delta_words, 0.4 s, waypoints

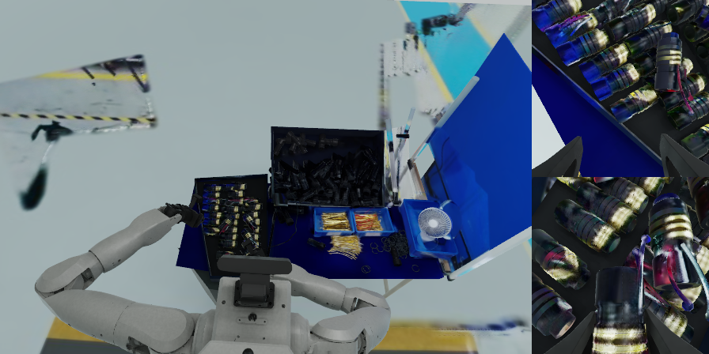R -75 1402 508, -41 71 57, 82 2 57, 37. L -315 1296 651, 31 88 36, 83 -7 -55, 58. Camera 1488, 1 83 56, 100 -1 0

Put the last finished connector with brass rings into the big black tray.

R left 3 down 7 away 4 tipleft 1 close 37 L right 0 tipaway 0 open 1
